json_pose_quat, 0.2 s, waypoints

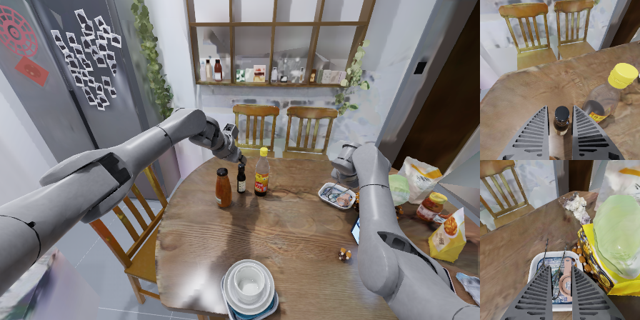R 712 -441 116, 52 -42 -74, -70 -71 -8, 35. L 786 28 187, 61 -31 -73, -45 -90 1, 45. Base. Camera 50 27 671, 84 0 -54, 0 -100 0
{"right": {"position": [0.712, -0.441, 0.116], "rotation": [0.099, 0.860, -0.365, 0.344], "gripper": 0.035}, "left": {"position": [0.786, 0.028, 0.187], "rotation": [0.090, 0.906, -0.210, 0.357], "gripper": 0.045}, "base": [0.000, 0.000, 0.000]}

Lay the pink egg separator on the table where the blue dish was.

{"right": {"position": [0.714, -0.444, 0.112], "rotation": [0.098, 0.858, -0.373, 0.338], "gripper": 0.036}, "left": {"position": [0.783, 0.029, 0.194], "rotation": [0.091, 0.905, -0.211, 0.357], "gripper": 0.046}}
